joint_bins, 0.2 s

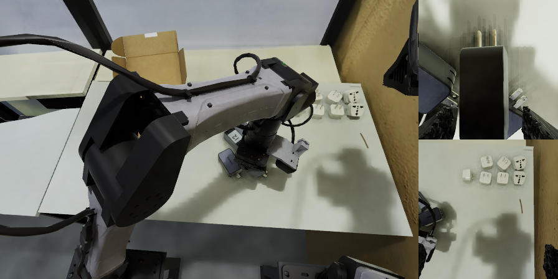R joints -14 76 99 -83 -7 -13, 276 -272 325, 51 1 -86, 2 -100 0, 94. L joints -48 124 100 -72 0 60, 259 -60 58, -8 8 -99, -94 32 10, 55. Camera 38 -1 567, 47 8 -88, 7 -100 -5

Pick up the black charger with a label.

128 128 128 128 128 128 255 128 127 123 129 128 128 135
